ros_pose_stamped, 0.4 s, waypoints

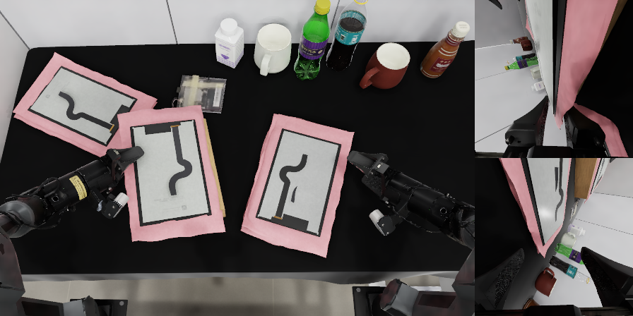R 275 -267 83, 66 58 -47, 18 49 85, 100. L 321 211 90, 60 -67 -43, -11 46 -88, 23. Camera -11 -3 857, 39 0 -92, -4 -100 -1
right_pose: {position: {x: 0.2753, y: -0.2672, z: 0.0834}, orientation: {x: 0.252, y: 0.821, z: 0.436, w: 0.270}}
right_gripper: {position: 0.0995}
left_pose: {position: {x: 0.3213, y: 0.2107, z: 0.0903}, orientation: {x: -0.209, y: 0.818, z: -0.474, w: 0.247}}
left_gripper: {position: 0.0235}

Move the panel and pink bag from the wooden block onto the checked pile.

right_pose: {position: {x: 0.2753, y: -0.2670, z: 0.0834}, orientation: {x: 0.251, y: 0.821, z: 0.436, w: 0.270}}
right_gripper: {position: 0.0998}
left_pose: {position: {x: 0.3251, y: 0.1958, z: 0.1319}, orientation: {x: -0.208, y: 0.799, z: -0.507, w: 0.250}}
left_gripper: {position: 0.0000}
